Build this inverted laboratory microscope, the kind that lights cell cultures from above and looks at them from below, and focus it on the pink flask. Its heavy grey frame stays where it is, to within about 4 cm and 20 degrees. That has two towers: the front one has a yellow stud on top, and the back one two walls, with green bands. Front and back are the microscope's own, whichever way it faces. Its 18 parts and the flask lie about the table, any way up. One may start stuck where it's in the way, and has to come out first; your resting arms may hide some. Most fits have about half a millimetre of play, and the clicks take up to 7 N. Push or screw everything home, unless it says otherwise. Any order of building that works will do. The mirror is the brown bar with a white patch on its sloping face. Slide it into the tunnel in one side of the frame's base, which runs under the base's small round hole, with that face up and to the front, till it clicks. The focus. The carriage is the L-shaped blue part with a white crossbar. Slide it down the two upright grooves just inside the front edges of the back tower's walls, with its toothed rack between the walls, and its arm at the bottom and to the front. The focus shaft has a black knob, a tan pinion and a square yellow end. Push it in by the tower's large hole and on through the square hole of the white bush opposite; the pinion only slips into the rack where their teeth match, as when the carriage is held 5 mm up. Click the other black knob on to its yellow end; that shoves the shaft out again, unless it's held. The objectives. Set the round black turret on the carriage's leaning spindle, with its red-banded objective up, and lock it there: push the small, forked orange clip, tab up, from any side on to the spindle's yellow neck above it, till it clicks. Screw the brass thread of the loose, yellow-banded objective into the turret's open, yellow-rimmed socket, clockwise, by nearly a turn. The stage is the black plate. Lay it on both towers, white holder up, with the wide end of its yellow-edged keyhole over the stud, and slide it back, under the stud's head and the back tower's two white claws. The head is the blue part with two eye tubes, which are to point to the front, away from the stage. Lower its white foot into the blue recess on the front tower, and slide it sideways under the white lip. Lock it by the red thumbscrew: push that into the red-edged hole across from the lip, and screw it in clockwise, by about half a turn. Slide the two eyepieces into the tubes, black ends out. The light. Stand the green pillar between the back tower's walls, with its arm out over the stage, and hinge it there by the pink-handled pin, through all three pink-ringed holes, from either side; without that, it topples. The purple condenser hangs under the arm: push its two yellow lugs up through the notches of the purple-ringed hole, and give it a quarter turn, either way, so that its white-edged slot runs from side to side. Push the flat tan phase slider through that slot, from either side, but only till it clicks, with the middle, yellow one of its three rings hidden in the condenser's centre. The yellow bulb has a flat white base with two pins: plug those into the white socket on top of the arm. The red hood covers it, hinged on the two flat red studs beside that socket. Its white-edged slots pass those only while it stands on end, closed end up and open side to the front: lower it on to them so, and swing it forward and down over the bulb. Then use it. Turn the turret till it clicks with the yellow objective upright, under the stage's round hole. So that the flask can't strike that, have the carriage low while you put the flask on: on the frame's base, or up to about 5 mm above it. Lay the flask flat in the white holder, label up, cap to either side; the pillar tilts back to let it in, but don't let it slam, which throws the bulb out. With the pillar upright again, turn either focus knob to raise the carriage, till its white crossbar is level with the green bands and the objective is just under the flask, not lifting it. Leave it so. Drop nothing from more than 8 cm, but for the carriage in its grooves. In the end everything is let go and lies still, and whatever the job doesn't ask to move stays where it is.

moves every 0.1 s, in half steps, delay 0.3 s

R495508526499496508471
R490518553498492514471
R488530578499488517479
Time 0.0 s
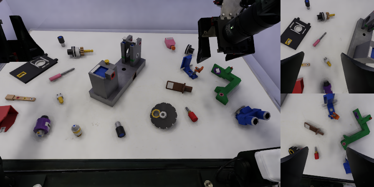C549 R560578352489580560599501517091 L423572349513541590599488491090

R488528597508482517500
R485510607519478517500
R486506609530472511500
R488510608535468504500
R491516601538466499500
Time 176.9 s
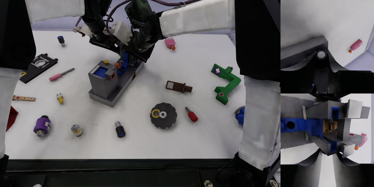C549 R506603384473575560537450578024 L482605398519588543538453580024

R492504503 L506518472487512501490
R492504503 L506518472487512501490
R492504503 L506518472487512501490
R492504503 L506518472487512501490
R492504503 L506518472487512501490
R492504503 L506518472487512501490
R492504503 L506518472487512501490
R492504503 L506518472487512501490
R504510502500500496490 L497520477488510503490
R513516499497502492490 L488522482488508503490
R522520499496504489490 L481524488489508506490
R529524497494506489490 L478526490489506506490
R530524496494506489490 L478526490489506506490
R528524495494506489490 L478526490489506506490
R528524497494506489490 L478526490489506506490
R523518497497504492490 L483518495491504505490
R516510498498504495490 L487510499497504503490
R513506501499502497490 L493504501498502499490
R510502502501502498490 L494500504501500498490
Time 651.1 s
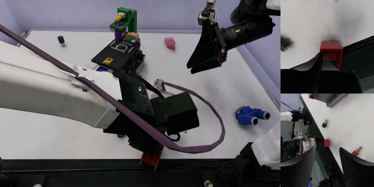C549 R537576338412548498542579544059 L513611298522589541592495461004

R473510497480502507500 L516424594527490468496
R476512496481500505500 L515420596528490466496
R480514496482502505500 L511420590529490469496
R483516495483500504500 L509416591528490471496
R485516494486500503500 L504416587530490471496
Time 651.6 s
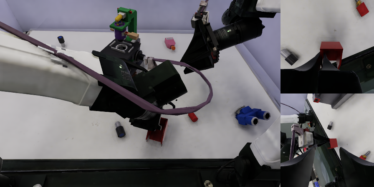C549 R533576338411545496540583538059 L515604313532580550593484467004

R486518492486500503500 L503420580526490474496
R489516491488500503500 L503432558522494479496
R491516490488500503500 L503436549521494483496
R494518489488500502500 L501440542520494485496
R495518487487500501500 L500442541520494485496
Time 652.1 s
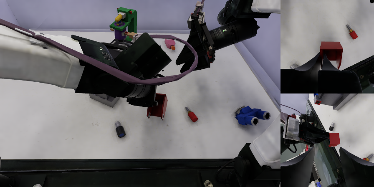C549 R531576339410544495539585536059 L514596326538571559592476470004

R496518485487500501500 L499442539518494484496
R496518485487500501500 L500448530516494487496
R497516488488500502500 L500450526514494487496
R499510493493500501500 L500452526514496488496
R499506497 L499450528514494487496
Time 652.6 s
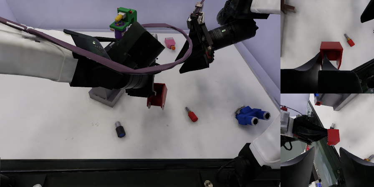C549 R531576338410543495539586534059 L514592332540565564591473470004

L497450527514494488496
L499452523514496488496
L499452523514496488496
L499456522512496488496
L501458518511496490496
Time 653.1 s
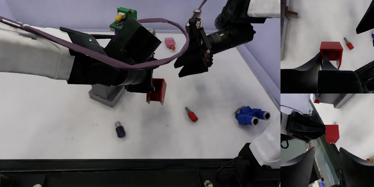C549 R530578338410542493538587531059 L513591334541563566591472470004

L503460514511496490496
L504460511510496491496
L504460511510496491496
L502462510508496491496
L502462510508498491496
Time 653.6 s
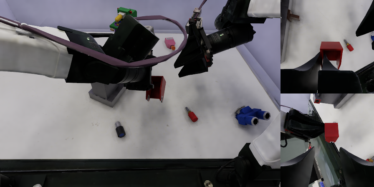C549 R530578338410542493538587531059 L513590335541562567591472470004

L503470508508498492496
L504482506504498495496
L503498503
L502504501
L503506499
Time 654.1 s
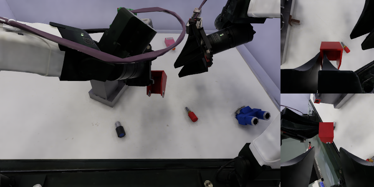C549 R530578338410542493538587531059 L513585336543557570590469470004

L503506499
L503504499
L503504499
L503504499
L503504499
L502504501
L503504499
L503504499
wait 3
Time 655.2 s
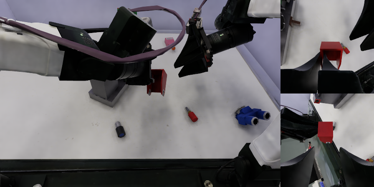C549 R530578338410542493538587531059 L513584337542557571590469470004

hold
hold
hold
hold
hold
hold
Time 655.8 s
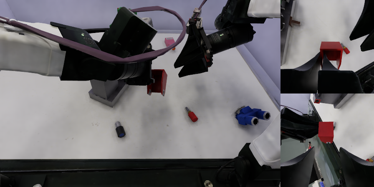C549 R530578338410542493538587531059 L513584337542557571590469470004

R494502499
R490504498501498498500
R484506497
R483504499
R483506499503500499500
R490502502
R490500502507500499500
R488496502507500499500
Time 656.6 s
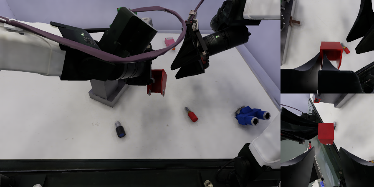C549 R528580337410542491538587531059 L513585337542557570591470470004

R485498500507500499500
R483498499507500499500
R484498502507500499500
R489494504507500499500
R489496504507502499500
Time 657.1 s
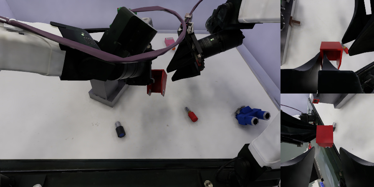C549 R525581336410542490538587531059 L513585337542557570591469470004

R488496502507502499500
R487500501507502499500
R488496503507502499500
R489496506509502499500
R489496506507502499500
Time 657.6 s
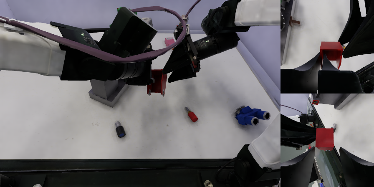C549 R522583336410542490538587531059 L513585337542557570591469470004

R491494505507502499500
R496492505507502499500
R500490504507502499500
R502490505508502497500
R501492503507500499500
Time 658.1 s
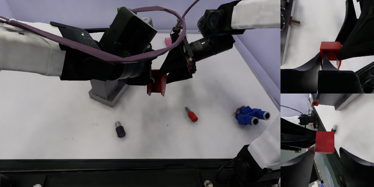C549 R520584336410542490537587531059 L513585337542557570591469470004

R503492503507500499500
R503492503507500499500
R503496503507500499500
R503498503
R500502504
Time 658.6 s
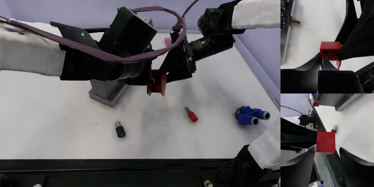C549 R520583336410542491537587532059 L513585337542557570591469470004

R501504503
R501504503
hold
R502502501501500498460
R502502501501500498460
